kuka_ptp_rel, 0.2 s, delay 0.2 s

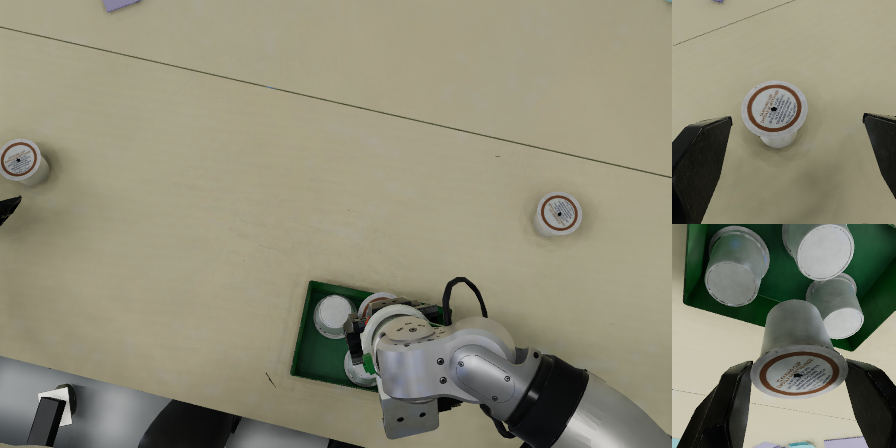R joints -88 -61 73 -29 -24 -38 69, 228 -54 112, 27 17 -95, -50 87 1, 51. L joints 5 79 -9 44 -67 -9 -62, 243 399 84, 77 -34 -54, -41 -91 -1, 71. Camera 133 -35 846, 23 7 -97, 31 -95 0

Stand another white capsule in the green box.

R: PTP_REL {A1 0.47, A2 -0.10, A3 -0.14, A4 0.86, A5 -1.53, A6 -2.38, A7 -2.00}
R: GRIP(39.7)
L: PTP_REL {A1 2.86, A2 0.27, A3 1.17, A4 -3.79, A5 -2.09, A6 1.13, A7 4.88}
L: GRIP(72.5)
